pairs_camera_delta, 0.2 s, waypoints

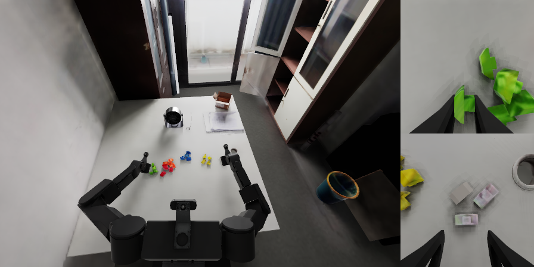R 187 198 1247, -12 24 96, 96 -20 17, 50. L -390 261 1252, 6 34 94, 98 16 -12, 21. Camera 1158, 1 -63 -77

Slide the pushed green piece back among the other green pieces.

R: position x=+0 y=+0 z=+0 grip=+1 | L: position x=+7 y=-7 z=+2 rotation rx=+0.5 ry=+0.0 rz=+0.2 grip=-6
